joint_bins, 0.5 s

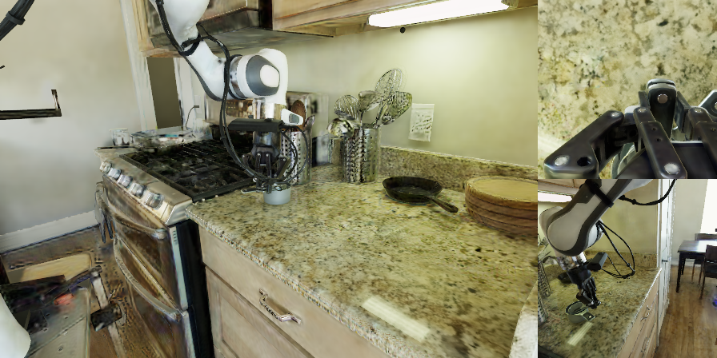R joints 12 31 8 -101 -9 119 -10, 568 190 63, -19 -14 -97, -57 82 0, 26. Camera 216 -484 341, 46 83 -32, 87 -49 -4

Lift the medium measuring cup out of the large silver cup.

127 112 129 134 131 107 125 1
